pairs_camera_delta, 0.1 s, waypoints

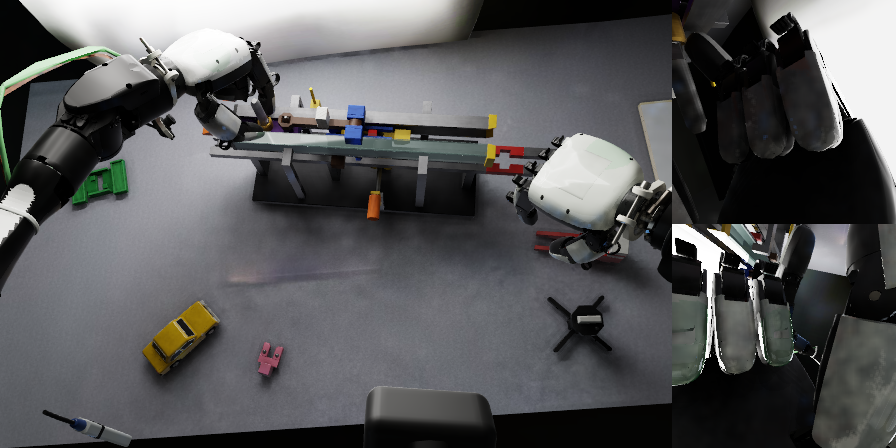R 249 8 689, -49 61 62, 63 74 -23, 29, tips 48 101 69, 50 47 74, 23 76 8, 36 74 -7, 49 74 -22. L -97 -139 769, 79 46 40, 40 -89 23, 18, tips 27 -101 63, 26 -57 65, 13 -81 2, 28 -79 -10, 44 -78 -23. Camera 852, -11 -29 -95

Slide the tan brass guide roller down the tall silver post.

R: position x=+0 y=+0 z=+0 rotation rx=-0.1 ry=-0.1 rz=-0.2 grip=+6 thumb thumb_x=+0 thumb_y=-1 thumb_z=+0 index index_x=+0 index_y=+1 index_z=+0 middle middle_x=+0 middle_y=+0 middle_z=+0 | L: position x=-22 y=-11 z=-12 rotation rx=+0.2 ry=+0.1 rz=-0.4 grip=+6 thumb thumb_x=+0 thumb_y=+0 thumb_z=+0 index index_x=+0 index_y=+0 index_z=+0 ring ring_x=+0 ring_y=+0 ring_z=+0
